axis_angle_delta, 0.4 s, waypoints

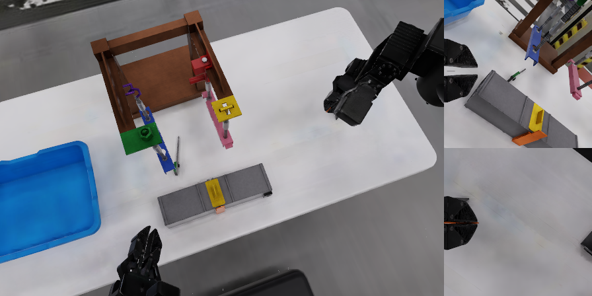R 490 -357 125, 14 10 -99, 79 59 17, 1. L 339 147 107, 80 -28 -53, -57 -62 -54, 9. Camera 227 17 817, 33 -11 -94, -32 -95 0

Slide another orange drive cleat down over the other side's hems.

right position: -2.0 11.4 0.6; rotation: 0.81 0.41 -0.43 23.0; gripper: 0.0
left position: -2.8 -8.1 -2.5; rotation: 0.28 -0.91 -0.32 14.1; gripper: 0.9
